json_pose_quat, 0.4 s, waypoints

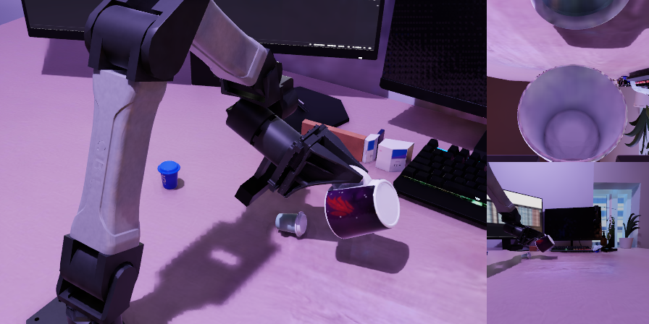R 333 -173 140, -2 -92 -40, 100 1 -5, 12. Camera -336 -441 611, 70 47 -54, 56 -83 0
{"arm": {"position": [0.333, -0.173, 0.140], "rotation": [0.372, 0.579, 0.604, -0.401], "gripper": 0.012}}

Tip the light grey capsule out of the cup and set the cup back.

{"arm": {"position": [0.309, -0.190, 0.168], "rotation": [0.193, 0.686, 0.656, -0.248], "gripper": 0.000}}
